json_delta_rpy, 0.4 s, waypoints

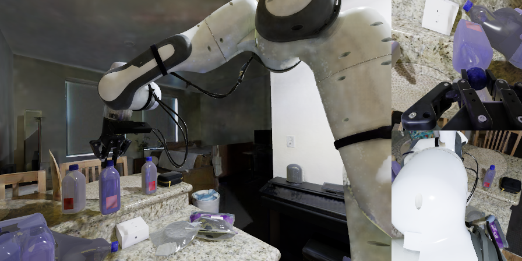R 663 229 312, 33 5 -94, -22 98 -2, 31. Camera 41 400 417, 72 -70 1, -70 -72 -2

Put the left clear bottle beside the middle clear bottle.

{"arm": {"position": {"x": 90.8, "y": -86.3, "z": 14.9}, "rotation": {"roll": 1.2, "pitch": 0.7, "yaw": -4.1}, "grip": 0.00}}
